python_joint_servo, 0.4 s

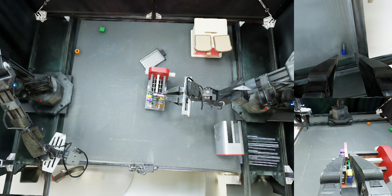R joints 13 -7 57 29 -41 -18, -34 -50 174, 9 97 -24, 100 -9 0, 6. L joints -70 2 42 1 45 -58, -267 377 33, -2 -1 -100, -97 22 2, 31. Camera -277 1 1035, 26 2 -97, 4 -100 -1
right.servo_j([0.225, -0.116, 1.003, 0.506, -0.722, -0.313])
right.gripper.move(0.006)
left.servo_j([-1.218, 0.029, 0.734, 0.009, 0.784, -1.013])
left.gripper.move(0.031)

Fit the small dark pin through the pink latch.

right.gripper.move(0.000)
left.servo_j([-1.224, 0.051, 0.759, -0.002, 0.763, -1.012])
